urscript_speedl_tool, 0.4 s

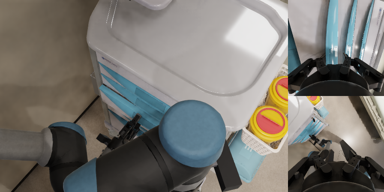R 52 664 151, -2 100 -1, 23 -1 -97, 85. L -19 1261 564, 59 -31 74, -19 -95 -24, 52. Camera 973, 0 88 47, 100 0 0

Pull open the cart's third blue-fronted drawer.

speedl(in_tool([0.000, 0.000, 0.000, 0.00, 0.00, 0.00]), a=5) # right
rq_move(0) # right
speedl(in_tool([-0.003, 0.019, -0.059, 0.00, 0.00, 0.00]), a=5) # left
rq_move(99) # left
